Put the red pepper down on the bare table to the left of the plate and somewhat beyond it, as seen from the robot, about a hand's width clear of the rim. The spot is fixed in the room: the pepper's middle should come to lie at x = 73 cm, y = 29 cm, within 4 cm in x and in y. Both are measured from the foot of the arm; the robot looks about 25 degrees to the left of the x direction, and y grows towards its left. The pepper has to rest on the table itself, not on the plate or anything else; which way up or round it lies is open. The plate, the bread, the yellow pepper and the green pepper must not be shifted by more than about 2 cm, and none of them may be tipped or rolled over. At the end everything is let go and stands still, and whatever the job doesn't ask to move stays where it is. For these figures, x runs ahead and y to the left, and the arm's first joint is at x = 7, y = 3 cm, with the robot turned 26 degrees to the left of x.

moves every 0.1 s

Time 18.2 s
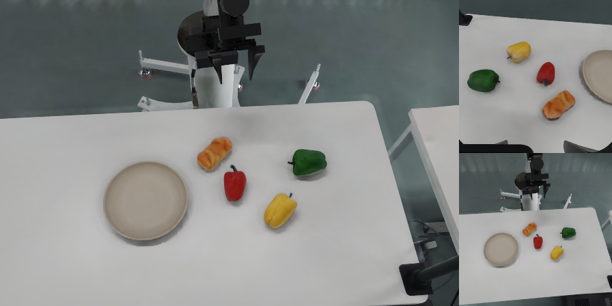C563 R512707409513567427402500482073

R500508487
R500516475500502500500
R501525469
R500535468505503501500
R498536467504503501500
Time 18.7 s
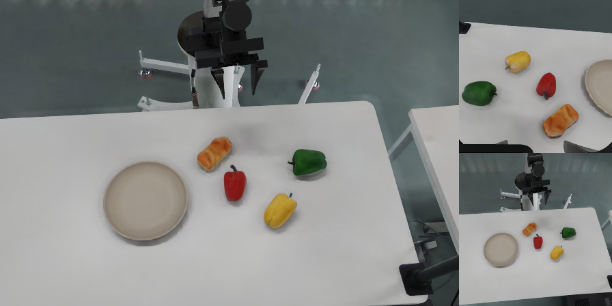C563 R514710398514564424402500482073

R497535469504504500500
R495537470505504501500
R494537469505505501500
R494534468504505501500
R494532466503505501500
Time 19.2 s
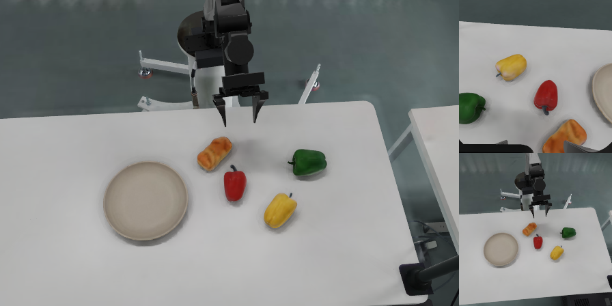C563 R515721384512565425401501484073

R493530466502505501500
R493530468502505501500
R492525479503505501500
R493523483503505501500
R493520483503504501500
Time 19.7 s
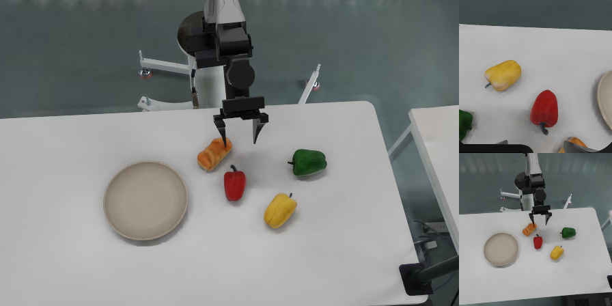C563 R515728374510564424401501487073

R493520482502504501500
R492521485503504501500
R492521489503504501500
R492519490503504501500
R492517491503504501500
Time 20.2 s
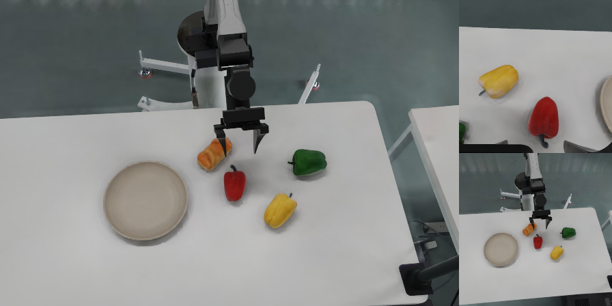C563 R515731369509564424401501488073

R492517490503504501500
R492518490503503501500
R492518492503503501500
R492517495503503501500
R493515497503503501500
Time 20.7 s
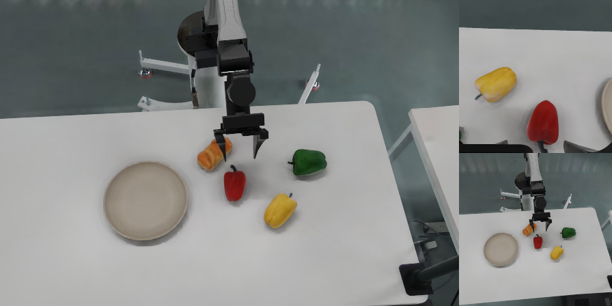C563 R515732366509564424401501489073

R493514497503503501500
R493514498503503501500
R493514498503503501500
R493513499503502500500
R495508500
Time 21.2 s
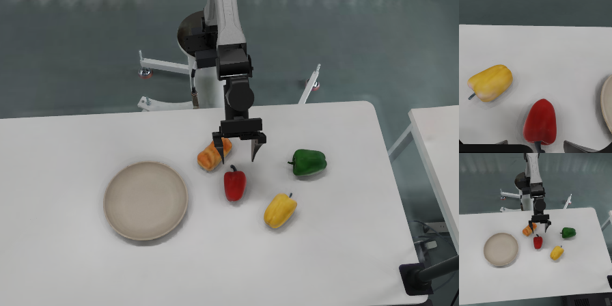C563 R514735365507565425400500491073

R498503500
hold
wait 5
R500513493
R499524486
R499528486
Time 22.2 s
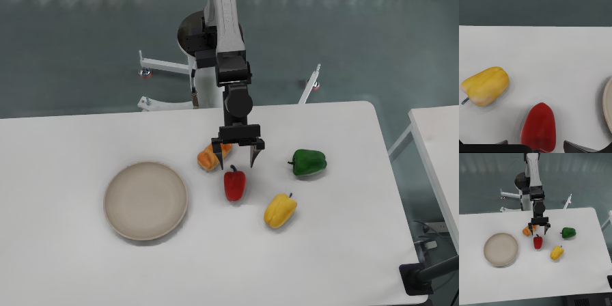C563 R513739362507565424400500492073

R498528489
R498519490
R499513490
R499511491
R499508494
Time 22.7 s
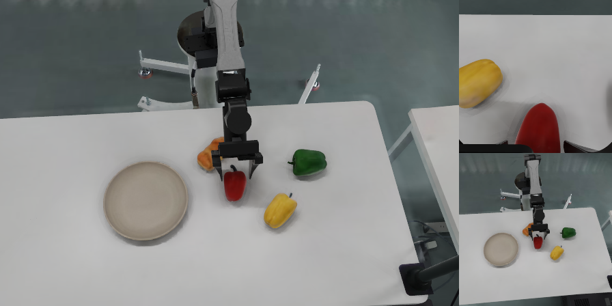C563 R513748359506566425400500492073

R499507495
R499505495
R499506495
R499507495
R499508495
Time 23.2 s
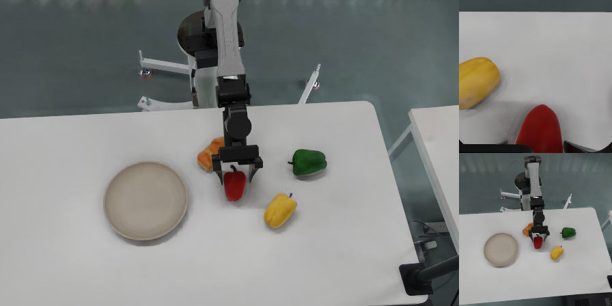C563 R513751358506566425400500492073

R499507496
R499504497
R499501498
R499500498
R499499498
R499499498
R499499498
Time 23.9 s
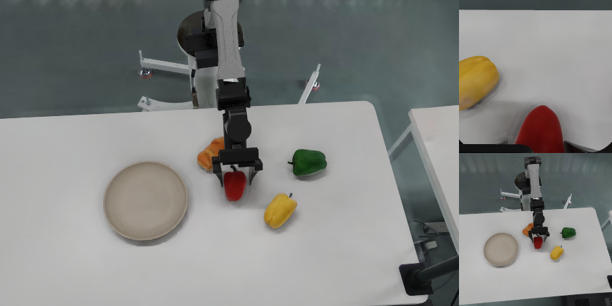C563 R513753357506566425400500492073

hold
hold
hold
hold
hold
R500500500500500501460
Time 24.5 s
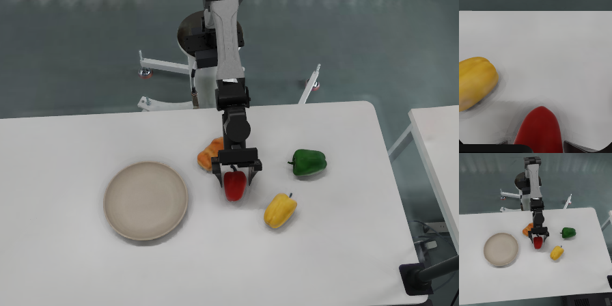C563 R513753357506566425400501492066

R500500500500500501460
R500500500500500501460
R500500501500500500460
R500500501500500500460
R500500501500500500460
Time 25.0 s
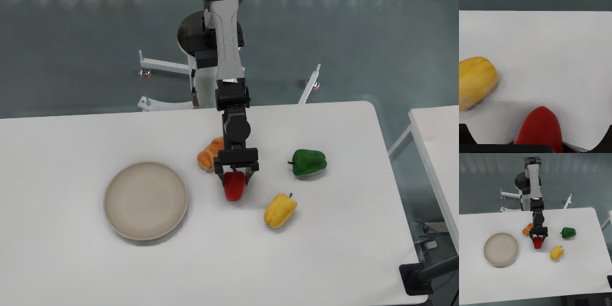C563 R513753356506566425400500492057

R501489494
R501478487
R503468470497496500490
R505464457494492499490
R505477454494490499490
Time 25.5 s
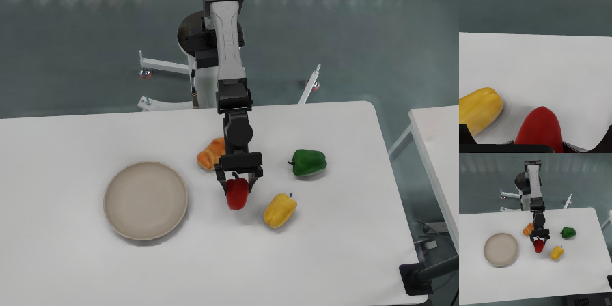C563 R514742345509562422401500488057

R505493458496489499490
R506505463498489499490
R507516468499489499490
R507518472498490499490
R506518477499492499490
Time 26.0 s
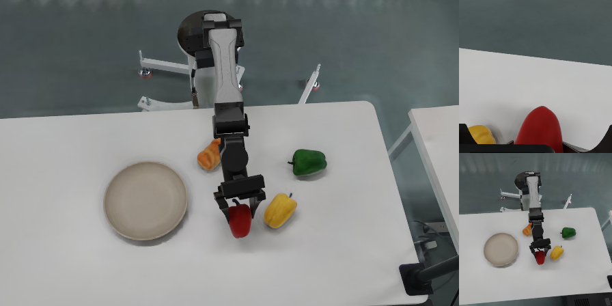C563 R516744328519557420403500477057

R504515482499493499490
R503510489500495499490
R502509493500496499490
R501509494
R501511495
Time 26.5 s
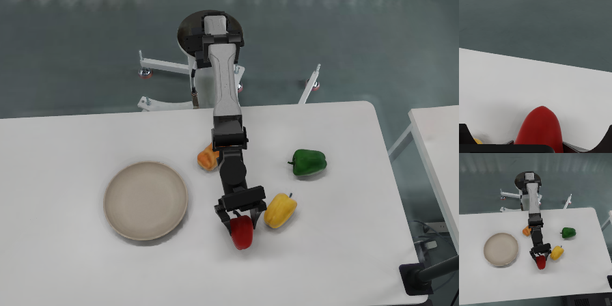C563 R517747323523555420404500472057

R500513496
R500513497
R500512497
R499511497
R499510499
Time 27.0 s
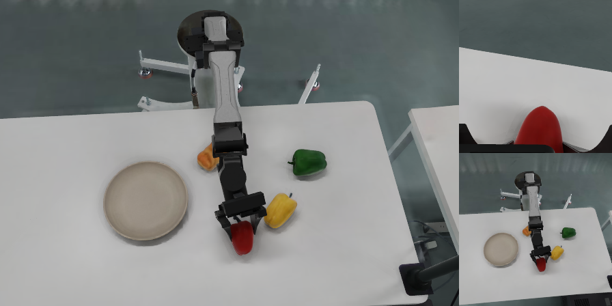C563 R517750321524555420404500472057

R499509501
R499507502
R499505501
R499504501
R499505502
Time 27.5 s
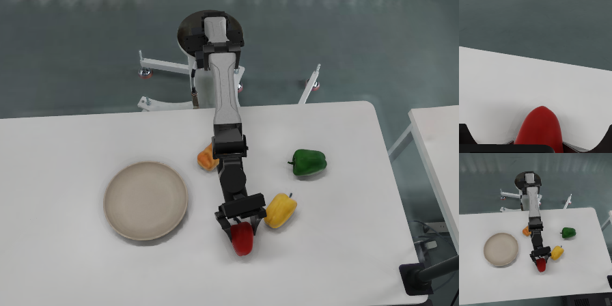C563 R517751320524555420404500471057

R499505502
R499504502
R500504502
R501503501
R501503501
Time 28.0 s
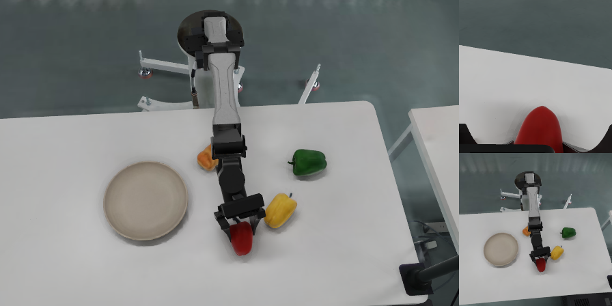C563 R517752321524556421404501471057

R500502501
hold
hold
hold
R500500500500500500518
R500500500500500500518
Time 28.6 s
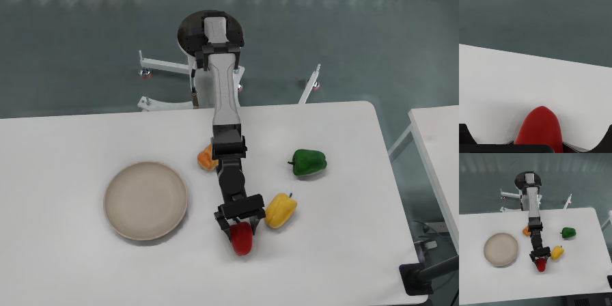C563 R517753321524556421404501471065

R500500500500500500518
hold
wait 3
R500479508
R499458516
R498439530
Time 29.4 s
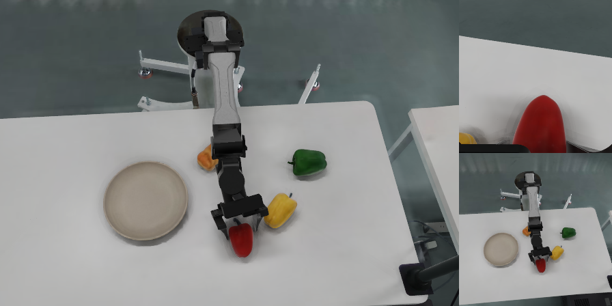C563 R517754325524561424404502471075

R498414536495500500500
R499418524492500500500
R500436511492500500500
R500467505495500500500
R500491505
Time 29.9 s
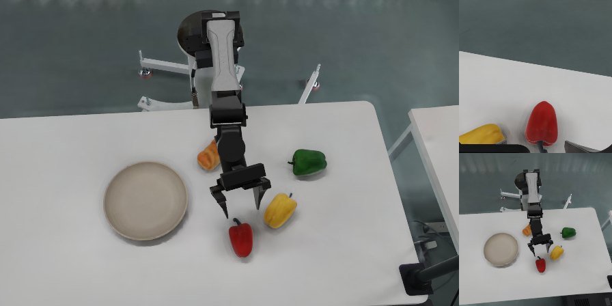C563 R516734331524556421404501471075

R500495505
R500492504
R500489502
R500487502
R500487501
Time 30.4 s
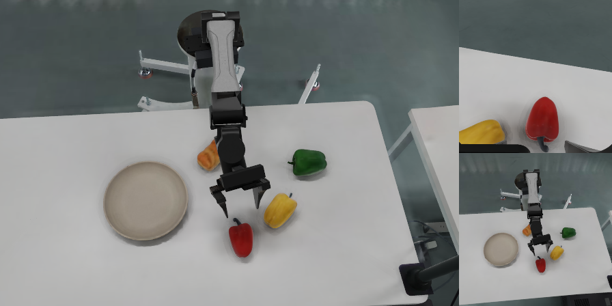C563 R516735332524557422404501471075

R500488501
R500492500
R501498500
R500502500
R500504500
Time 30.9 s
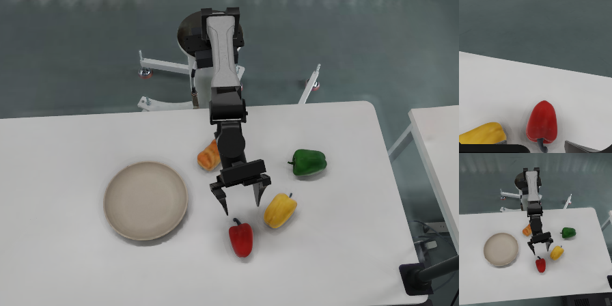C563 R516732332524556421404501471075

R500504500
R500503500
hold
hold
hold
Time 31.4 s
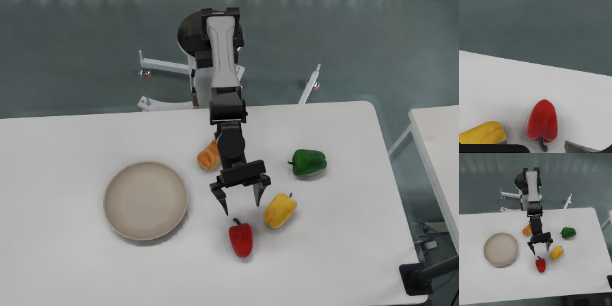C563 R516732332524556421404501471075

hold
hold
hold
hold
hold
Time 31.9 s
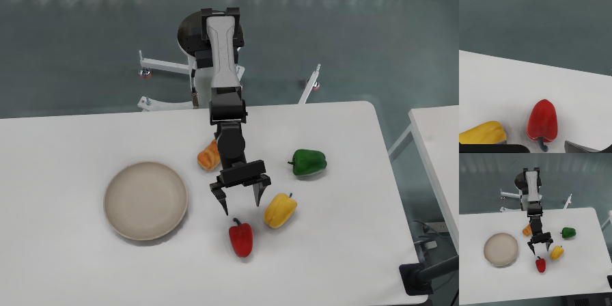C563 R516732332524556421404501471075

hold
hold
hold
hold
hold
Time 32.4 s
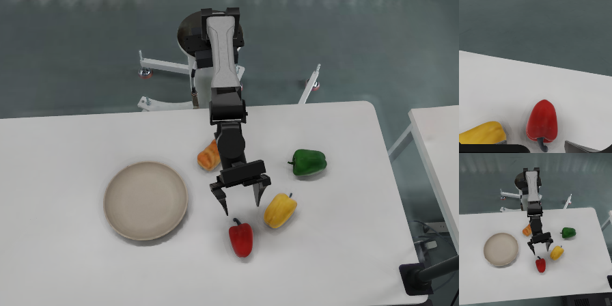C563 R516732332524556421404501471075

done
